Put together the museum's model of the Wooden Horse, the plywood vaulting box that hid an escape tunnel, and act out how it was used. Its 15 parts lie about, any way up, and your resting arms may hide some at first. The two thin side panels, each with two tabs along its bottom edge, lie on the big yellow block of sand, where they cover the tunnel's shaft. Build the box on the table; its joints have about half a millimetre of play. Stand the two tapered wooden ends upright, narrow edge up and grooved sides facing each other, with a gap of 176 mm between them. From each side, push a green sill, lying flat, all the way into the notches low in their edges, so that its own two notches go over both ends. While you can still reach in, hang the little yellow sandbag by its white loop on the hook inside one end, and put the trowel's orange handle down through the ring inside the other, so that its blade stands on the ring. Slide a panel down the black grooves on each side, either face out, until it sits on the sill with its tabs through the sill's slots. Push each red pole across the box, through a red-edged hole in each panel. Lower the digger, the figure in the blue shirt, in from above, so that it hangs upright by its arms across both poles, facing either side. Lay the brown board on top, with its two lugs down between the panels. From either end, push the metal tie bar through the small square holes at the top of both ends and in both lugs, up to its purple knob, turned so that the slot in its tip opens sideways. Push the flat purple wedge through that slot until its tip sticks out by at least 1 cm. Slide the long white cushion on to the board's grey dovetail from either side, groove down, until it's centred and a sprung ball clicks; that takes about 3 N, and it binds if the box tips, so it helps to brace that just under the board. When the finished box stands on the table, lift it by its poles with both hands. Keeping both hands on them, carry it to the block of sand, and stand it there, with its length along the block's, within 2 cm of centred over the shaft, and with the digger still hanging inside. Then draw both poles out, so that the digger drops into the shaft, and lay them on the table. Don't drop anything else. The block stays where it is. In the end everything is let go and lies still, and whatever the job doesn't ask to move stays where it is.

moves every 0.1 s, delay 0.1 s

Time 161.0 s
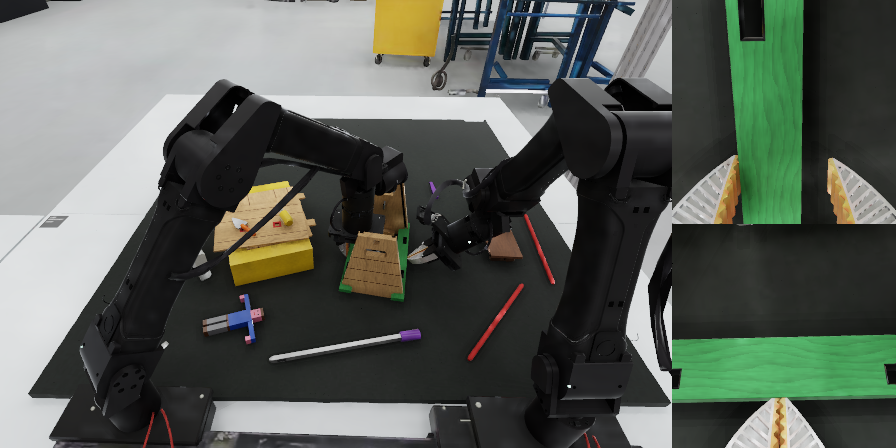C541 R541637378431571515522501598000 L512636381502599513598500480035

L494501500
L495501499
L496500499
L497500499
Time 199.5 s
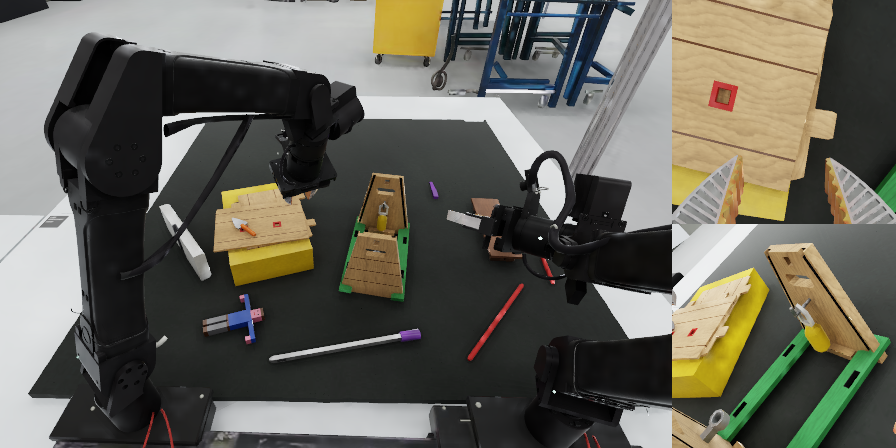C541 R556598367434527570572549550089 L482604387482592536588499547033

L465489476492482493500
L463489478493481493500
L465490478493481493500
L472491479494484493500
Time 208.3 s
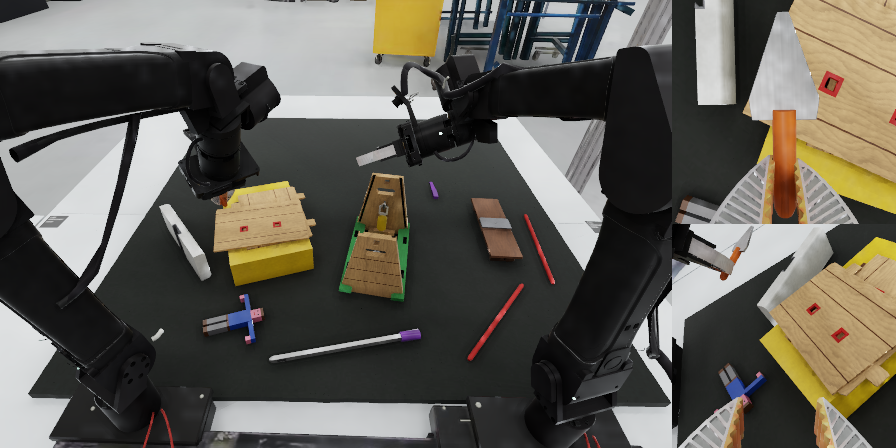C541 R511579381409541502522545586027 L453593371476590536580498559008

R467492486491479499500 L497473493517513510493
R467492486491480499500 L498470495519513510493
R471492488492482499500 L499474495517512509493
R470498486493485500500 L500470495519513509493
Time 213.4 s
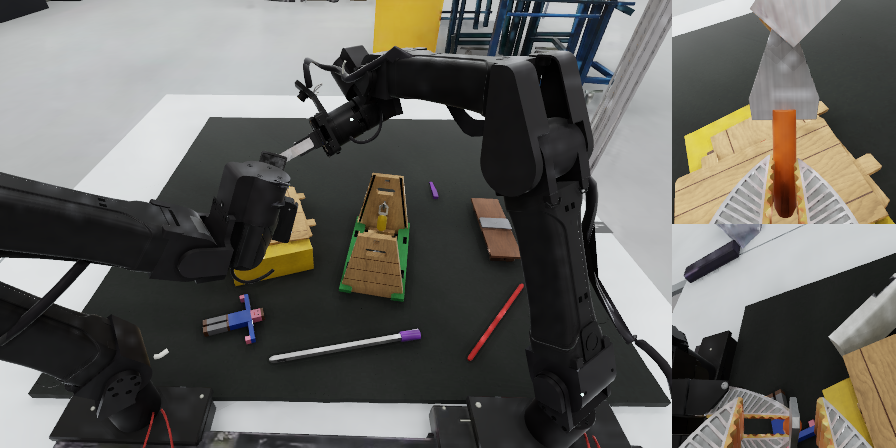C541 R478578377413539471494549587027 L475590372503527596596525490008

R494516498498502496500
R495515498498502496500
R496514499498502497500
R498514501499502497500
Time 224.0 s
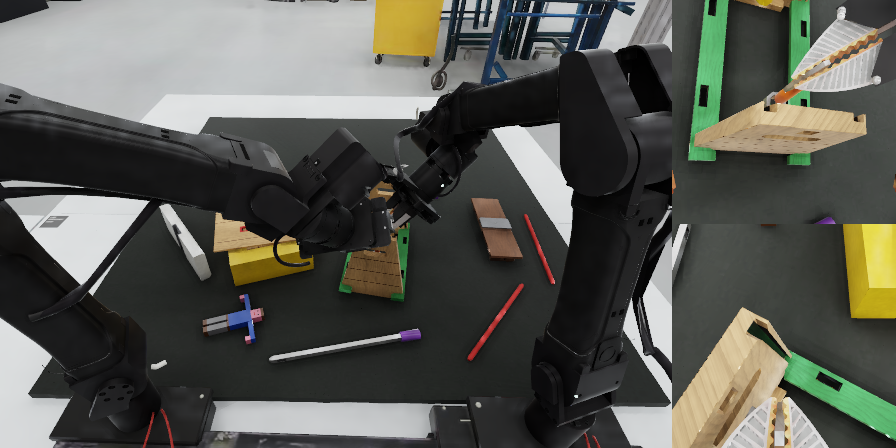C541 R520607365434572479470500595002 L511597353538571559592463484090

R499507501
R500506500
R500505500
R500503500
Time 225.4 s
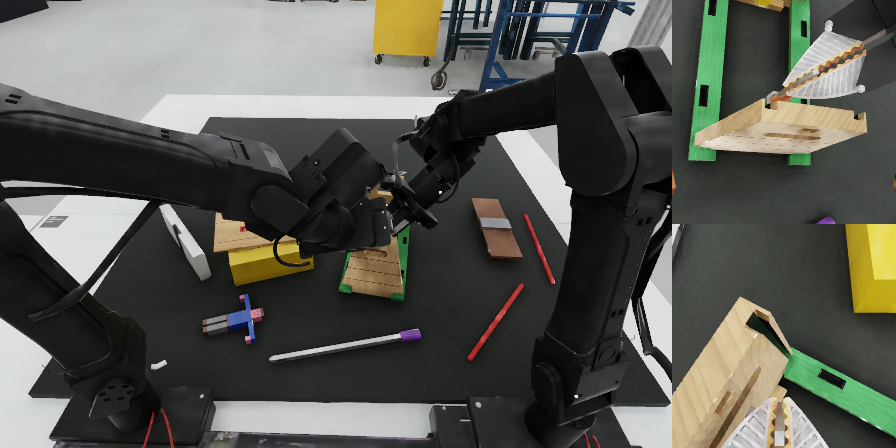C541 R520610365434572480471500596002 L511597353538571559592463484090

R499511502
R499510502
R499509502
R499509501
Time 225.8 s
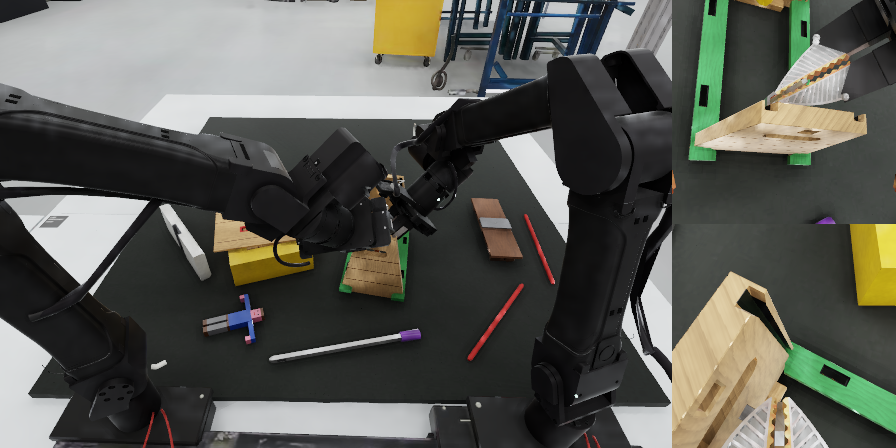C541 R520613365434572480471500596002 L511597353538571559592463484090

R499508501499499501498
R500507500
R499505500
hold
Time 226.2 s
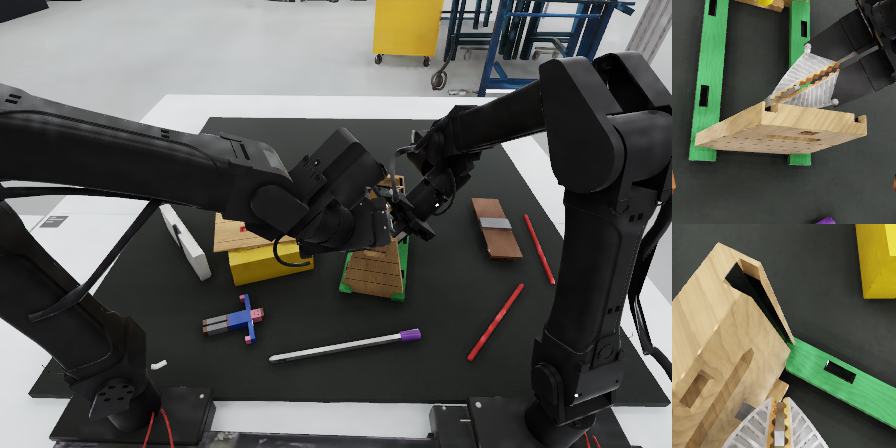C541 R520616365434572479471501596002 L511597353538571559592463484090

hold
hold
R500500499500499501514
R500500499500499501508
R502498500500500501506
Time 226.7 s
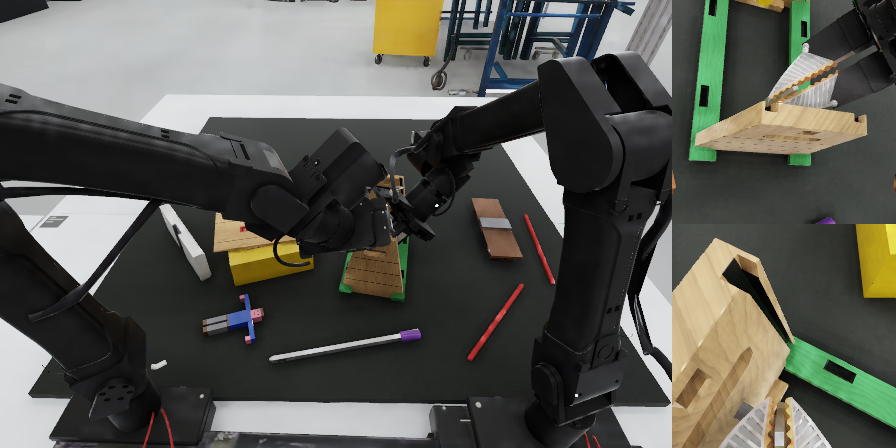C541 R520616365434572479471501596008 L511597353538571559592463484090

R504497501
R504496501
R504496501
R503496501
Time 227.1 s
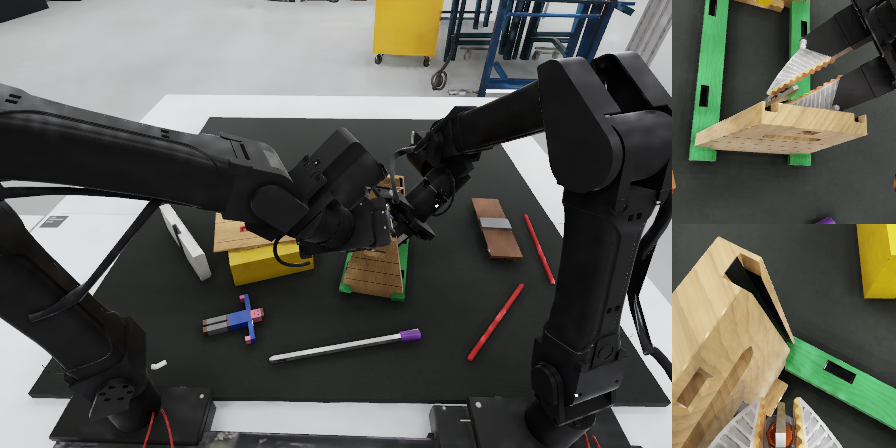C541 R520617365434572479470500595010 L511597353538571559592463484090

R503496501
R503496501
R503496501
R503496501
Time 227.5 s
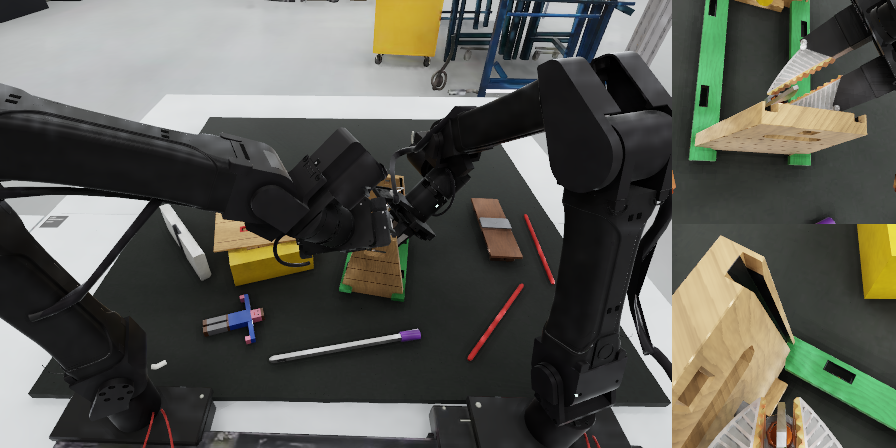C541 R520617365434572479469500595010 L511597353538571559592463484090

R502496501
R500496501
R499496502
R498496503
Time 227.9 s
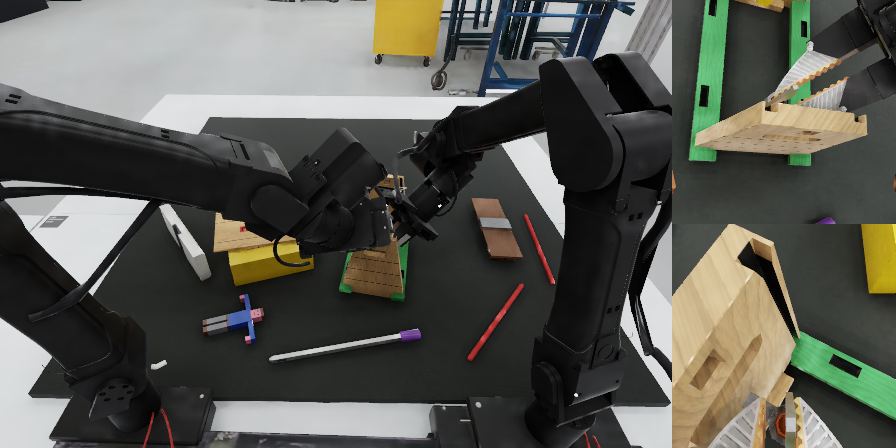C541 R521616364434572478470501595010 L511597353538571559592463484090

R498496503
R499498502
hold
hold
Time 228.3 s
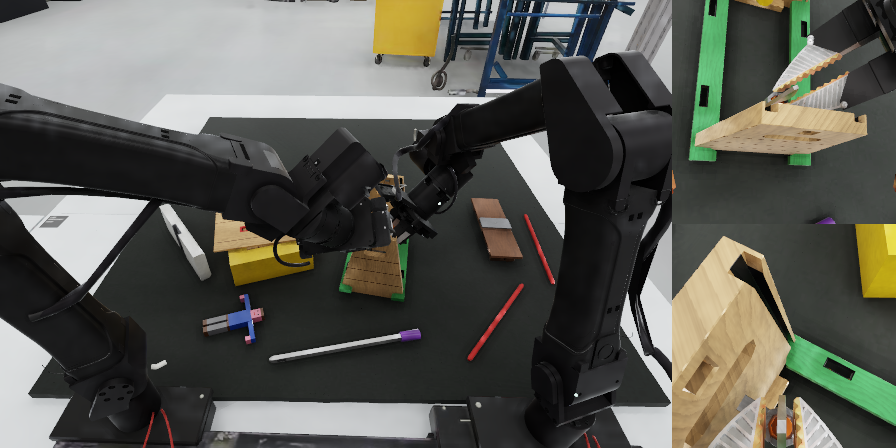C541 R520616365434572479470501595010 L511597353538571559592463484090

hold
R505495499 L492495506499501502460
R511490499499499499500 L483491513499502503460
R515485501 L473488520496502504462
R516482502 L471485521494504503483
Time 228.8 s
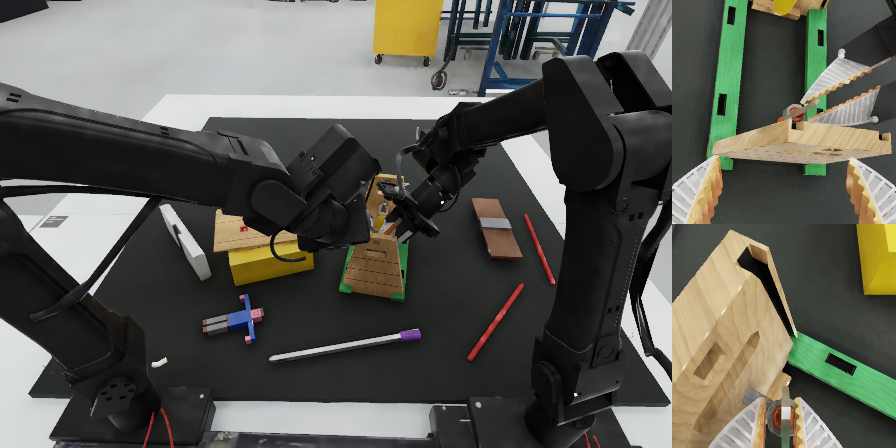C541 R522614366434572479470501595010 L507598357534572560593466488047

R514485500 L476481516494505501491
R510490497 L478484515493506501500
R507493498500499499500 L478488514491505502500
R506495499 L474492517489504503500
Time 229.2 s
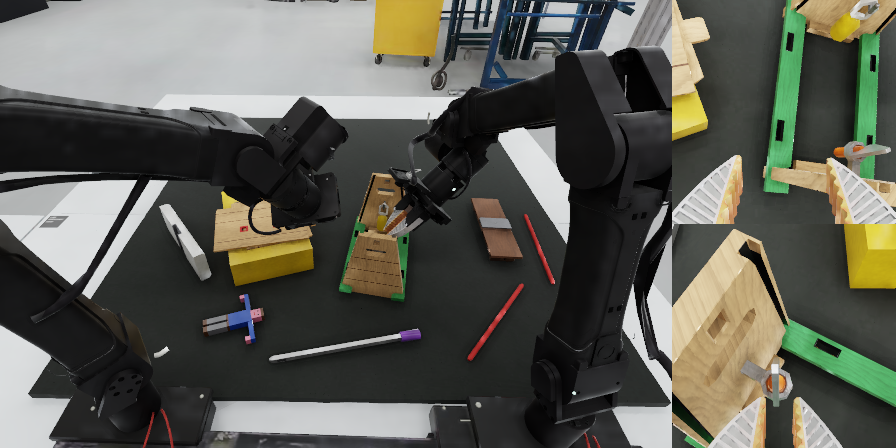C541 R526610367433572479470500595010 L496597366528577557595470494034

R504496499 L474495517488504503500
R503497500 L474500517487504504500
R502498499 L475507516486504505500
R502499498 L486505507489505504500
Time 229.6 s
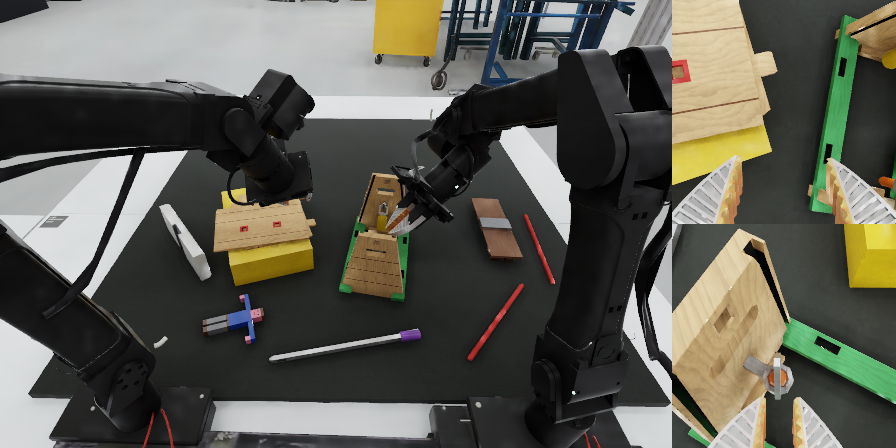C541 R527609368433572479470500595010 L483596375521583551597474502034

R502499499 L486503508489505503500
L483502511488504503500
L476503519487502503500
L483502512490503502500
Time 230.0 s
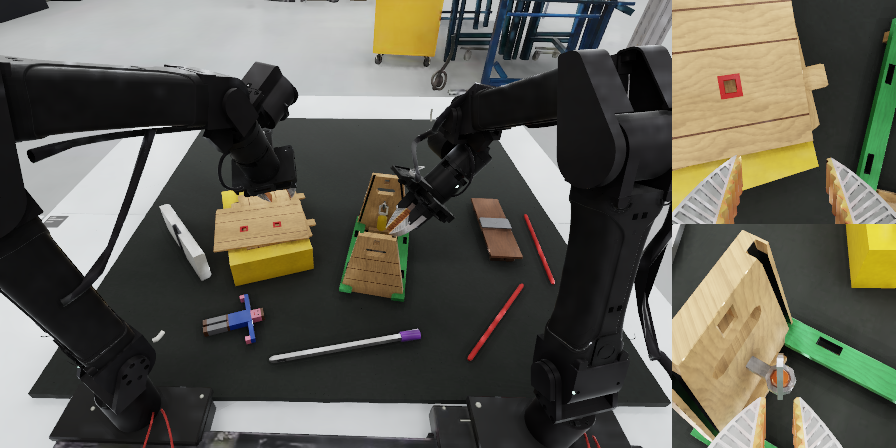C541 R527609367433571478470501595010 L477598380516588544598479506034

L484504509489504503500
L482503510488503503500
L477503517487501503500
L481503511489501502500
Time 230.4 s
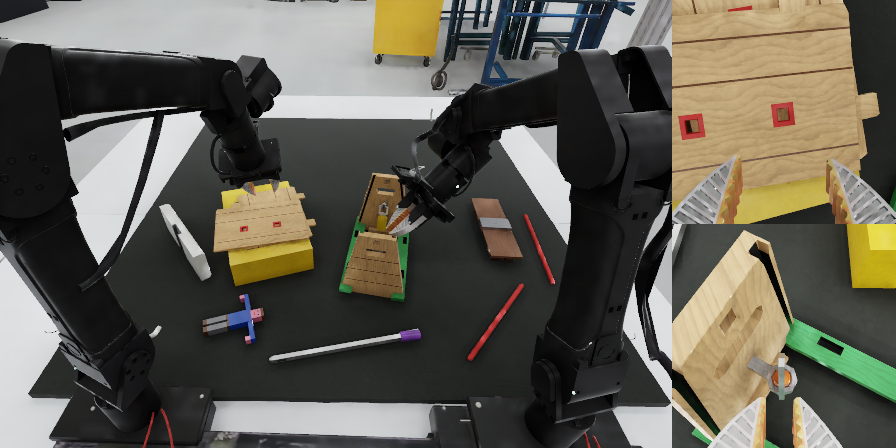C541 R527608367434571478470501595010 L466599388509593536598486512034

L482504509489502502500
L481504510488502503500
L476504517487501503500
L481504511489501502500
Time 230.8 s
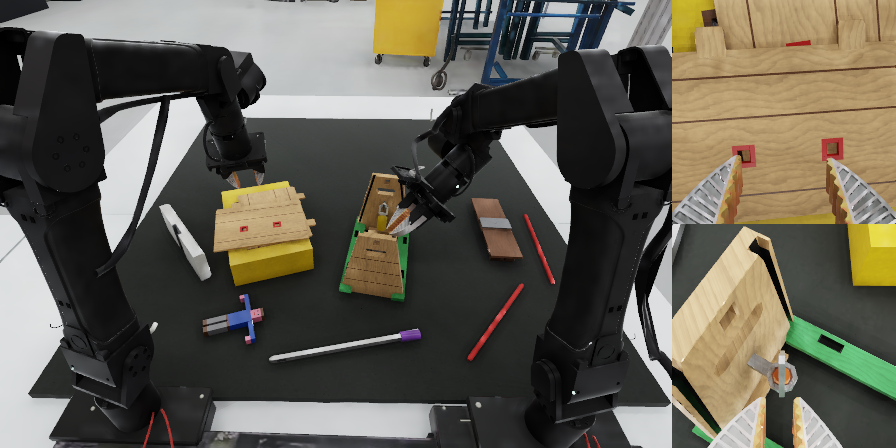C541 R527609367434572478470501595010 L458601395503596528598492518034

L482506510488501502500
L482506511489501502500
L481507517490500502500
L483513513491500502500
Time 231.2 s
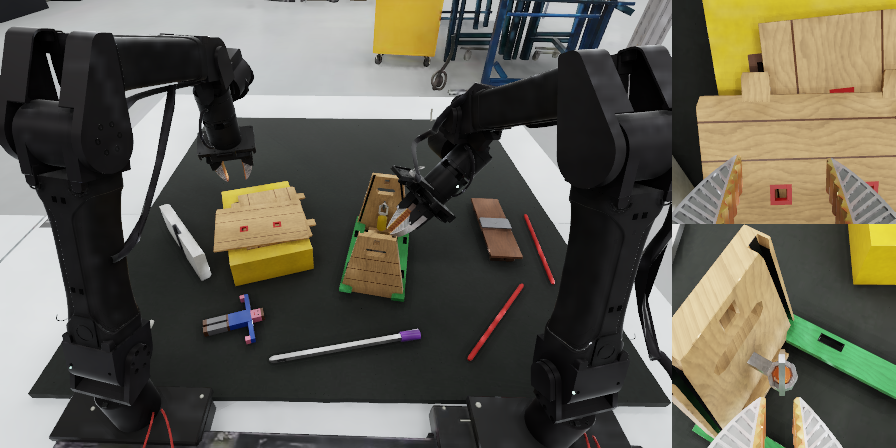C541 R527609367434572478470501595010 L450602403499598522598497521034

L491515507493501501500
L496514505495502500500
L499509502496502500500
L500508503498502499500
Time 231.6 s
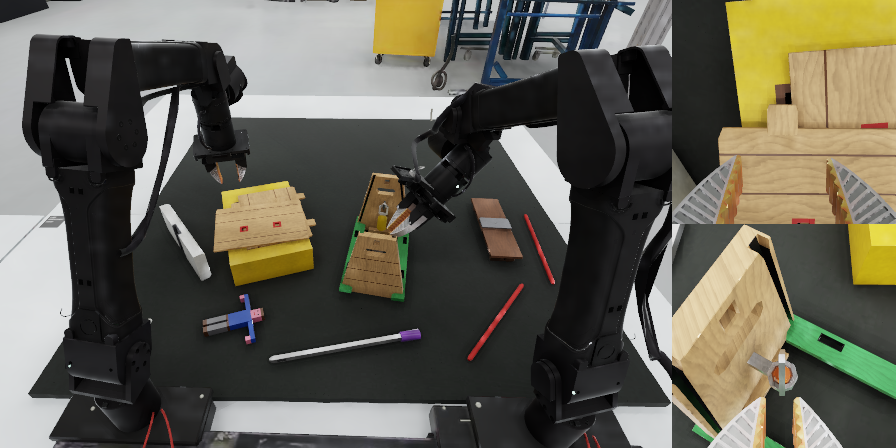C541 R527609367434572478470501595010 L446607407497599517597499523034

L501508503
L502510503
L502513502498502499500
L502515501497502499500
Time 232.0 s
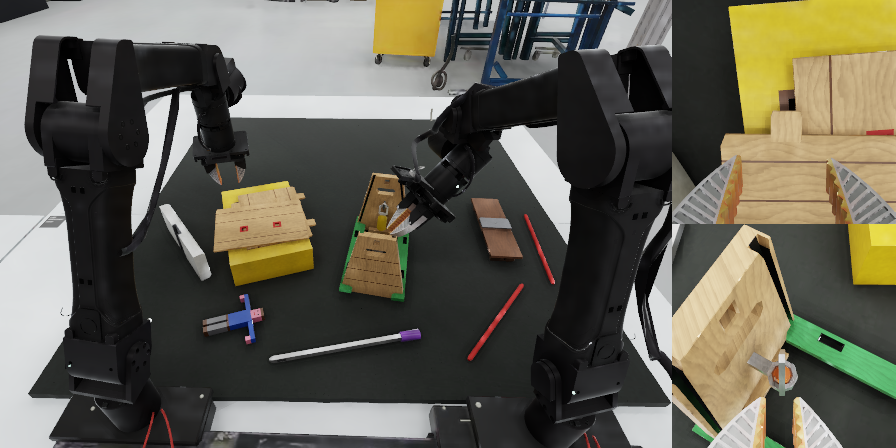C541 R527609367434572478470501595010 L445607407497598517597499523034

L502518498496502499500
L501519496495502499500
L501517495496502499500
L502514496496502499500
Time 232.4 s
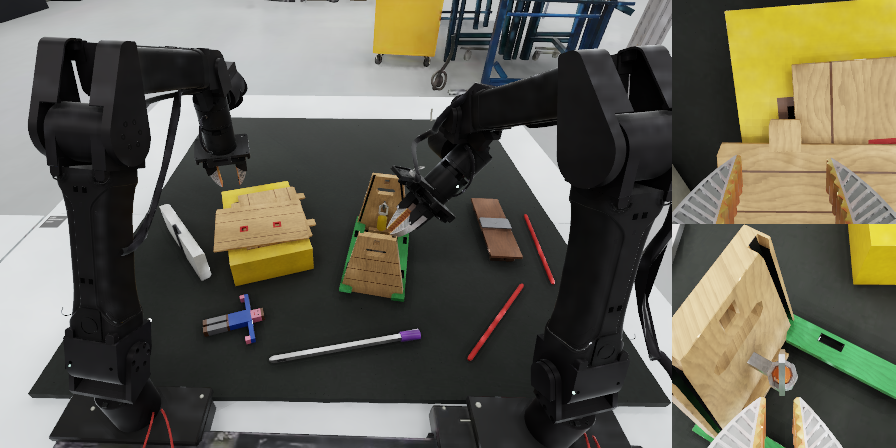C541 R527609367434572478470501595010 L445610408497599517597499524034

L502511496496502499500
L502509497497502499500
L502509497497502499500
L502509497497502499500
L502509497497502499500
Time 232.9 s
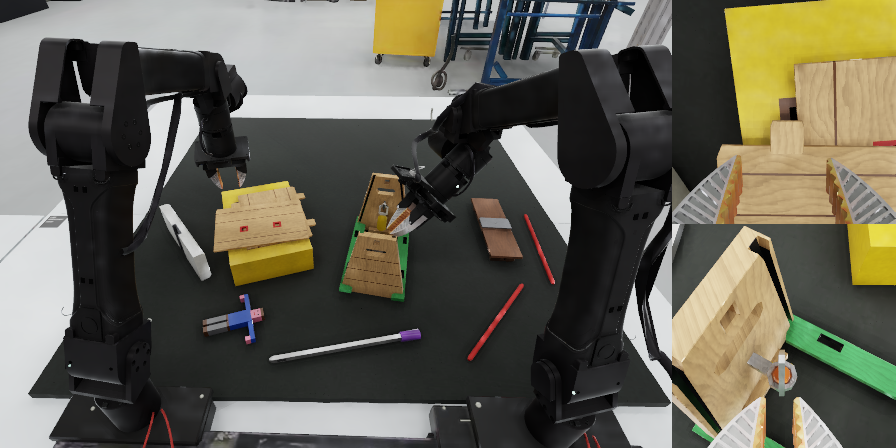C541 R527609367434572479470501595010 L445611408497599516597500523034

L502507497497502499500
L502503498
L502500498
L502499499
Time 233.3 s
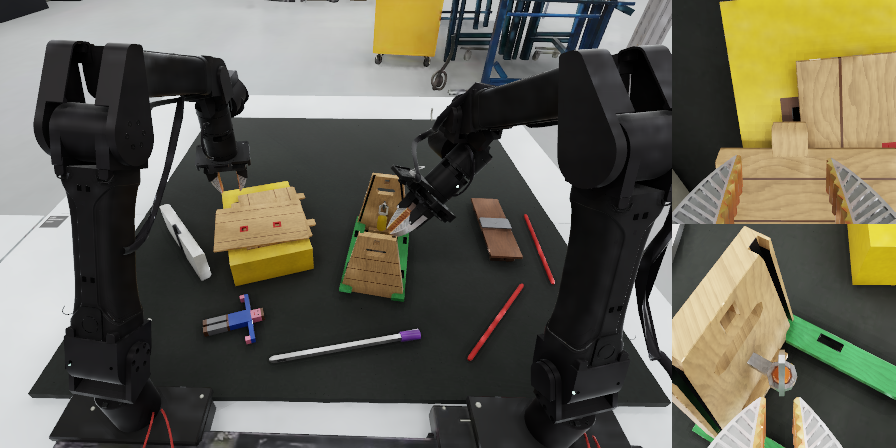C541 R527609367434572479470501595010 L445613407496599514598501522034

L502499500
L502499500
hold
hold
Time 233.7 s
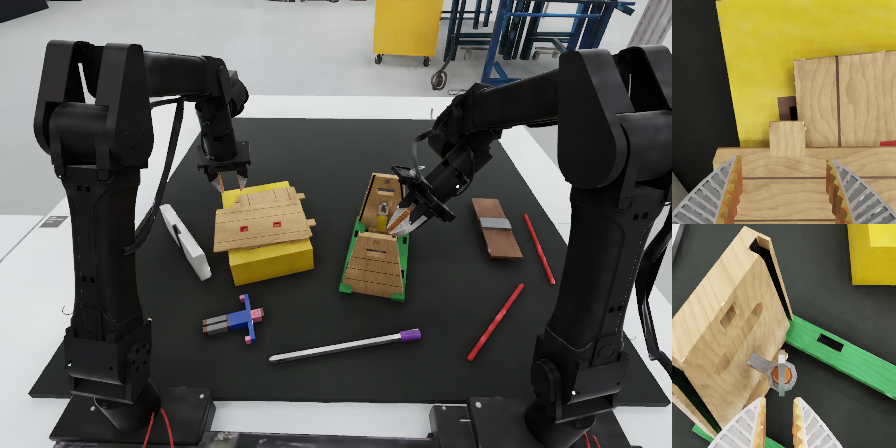C541 R527609367434572479470501595010 L445613407497599514598500521034

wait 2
L501503502
L501508504501499499500
L501514504
L501520503
L500518503
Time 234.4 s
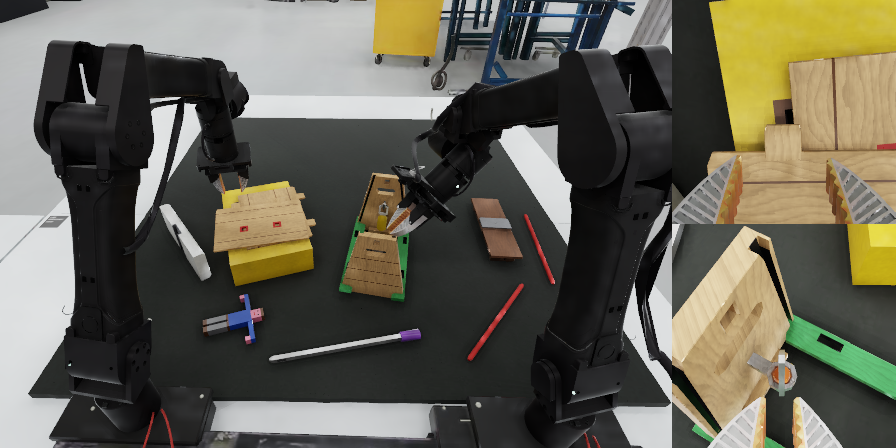C541 R527609367434572479470501595010 L446615407498599514598499521034

L500516504
L500513504
L499513502
L499511501
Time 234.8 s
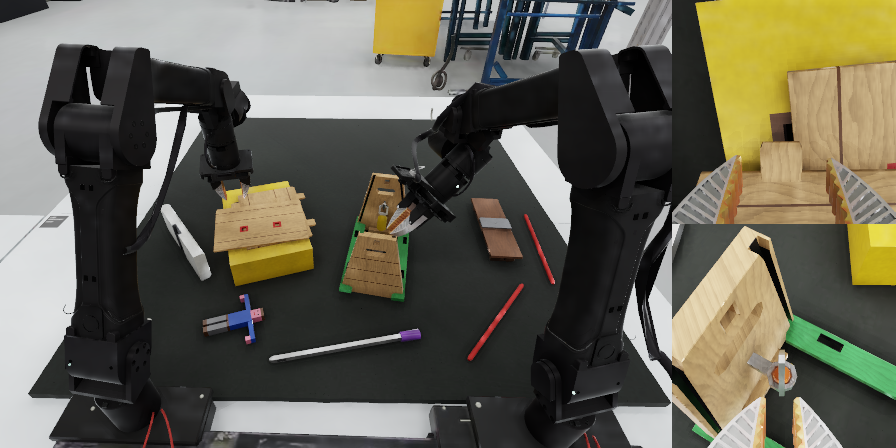C541 R527609367434572479470501595010 L446619408498599514598499521034

L499512501
L499512502
L499511501
L499509500
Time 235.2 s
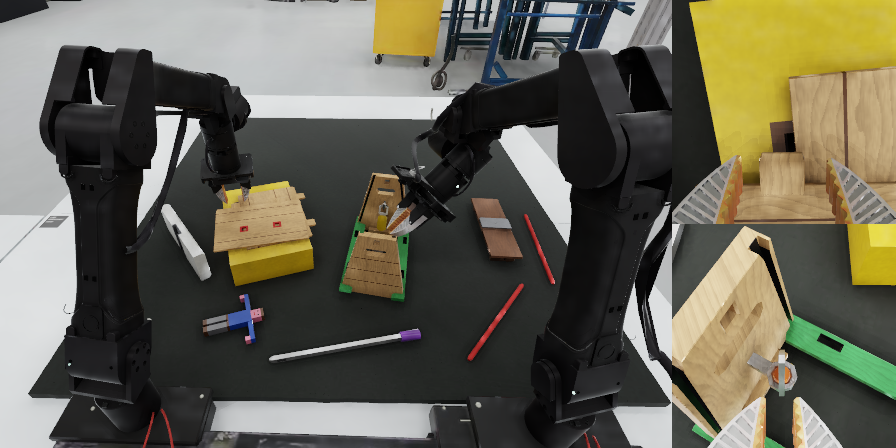C541 R527609367434572479470501595010 L446621408498599514598499521034

L499508500499499500500
L499506500
L500506500
L500505500
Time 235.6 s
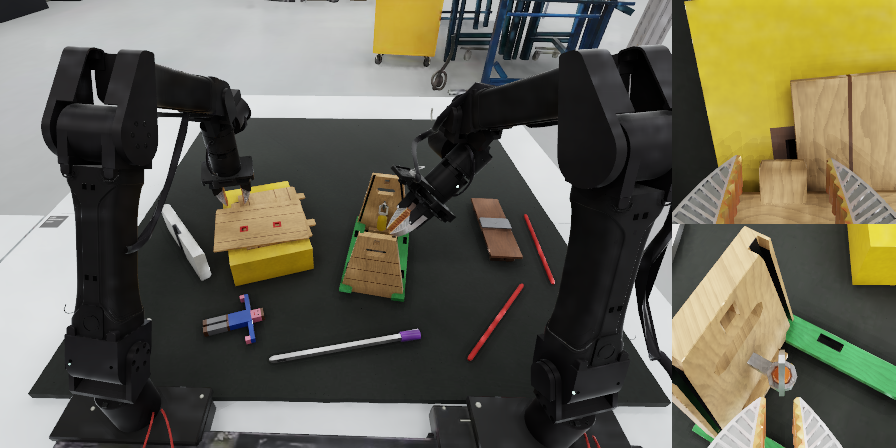C541 R527609367434572479470501595010 L446623408498599514598499521034

L500504500
L500503500
L500503500
L500503500
L500502500
hold
